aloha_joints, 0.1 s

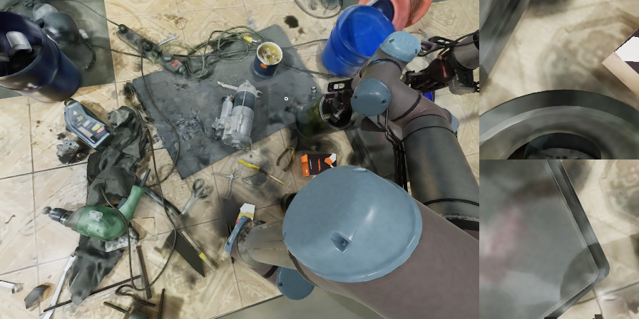R joints 59 -98 109 -100 -90 -10, 434 -306 243, -1 0 -100, 34 94 0, 25. L joints 42 -76 103 -112 -97 -77, 432 -120 132, -14 -3 -99, -51 86 5, 25. Camera 246 367 781, 17 -16 -97, -25 -96 11
[0.737, -1.329, 1.794, -1.955, -1.698, -1.350, 0.28, 1.035, -1.704, 1.899, -1.754, -1.571, -0.171, 0.29]

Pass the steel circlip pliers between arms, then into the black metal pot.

[0.700, -1.424, 1.750, -1.884, -1.583, -1.386, 0.29, 1.035, -1.704, 1.899, -1.754, -1.571, -0.171, 0.28]
